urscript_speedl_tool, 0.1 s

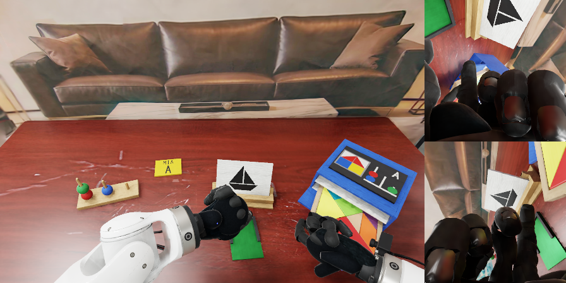R 252 517 264, 26 63 73, 82 25 -51, 58, tips -68 -119 166, -40 -187 169, -30 -151 102, -14 -149 95, -3 -130 70. L 45 494 272, 23 92 31, 79 -37 49, 40, tips -33 130 203, -15 171 193, -1 133 118, 2 131 100, 14 126 83. Camera 616, 0 68 73, 100 0 0

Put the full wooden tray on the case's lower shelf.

speedl(in_tool([0.038, -0.015, 0.050, 0.00, 0.00, 0.00]), a=5) # right
rq_move(95) # right
set_thumb([0.000, 0.000, 0.000]) # right
set_index([0.000, 0.000, 0.000]) # right
set_middle([0.000, 0.000, 0.000]) # right
set_ring([0.000, 0.000, 0.000]) # right
set_little([0.000, 0.000, 0.000]) # right
speedl(in_tool([0.000, 0.000, 0.000, 0.00, 0.00, 0.00]), a=5) # left
rq_move(146) # left
set_thumb([0.000, 0.000, 0.000]) # left
set_index([0.000, 0.000, 0.000]) # left
set_middle([0.000, 0.000, 0.000]) # left
set_ring([0.000, 0.000, 0.000]) # left
set_little([0.000, 0.000, 0.000]) # left
